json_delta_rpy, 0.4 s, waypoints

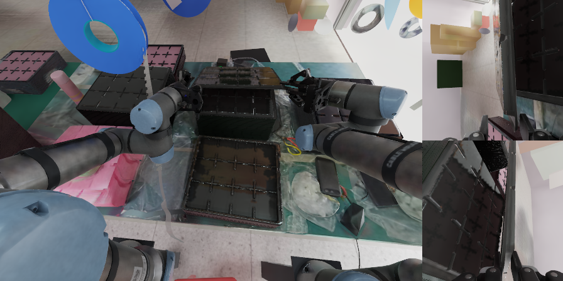R 618 -202 295, 63 68 -37, 39 13 91, 15. L 606 146 300, 90 -19 -39, -40 1 -92, 38. Camera 66 1 750, 53 9 -84, 9 -99 -4

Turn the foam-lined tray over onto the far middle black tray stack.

{"right": {"position": {"x": 0.1, "y": 0.8, "z": -3.7}, "rotation": {"roll": -0.2, "pitch": 0.2, "yaw": 0.0}, "grip": 0.00}, "left": {"position": {"x": -18.9, "y": 5.0, "z": 13.1}, "grip": 0.44}}
